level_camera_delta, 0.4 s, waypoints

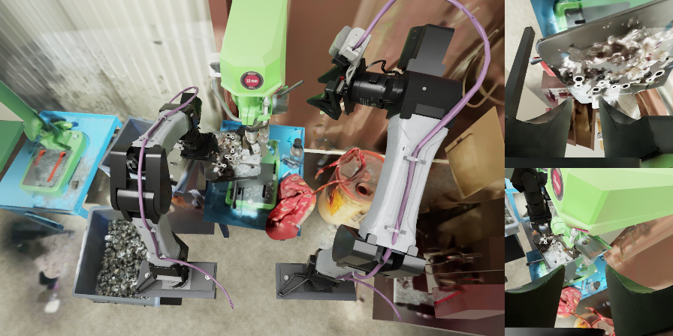R 136 409 410, -78 30 55, 47 -30 83, 52. L -128 758 455, 14 98 11, 15 -13 98, 34. Camera 831, 0 88 48, 100 0 0

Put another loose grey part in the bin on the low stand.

R500500500500500500501 L503546491484500500501
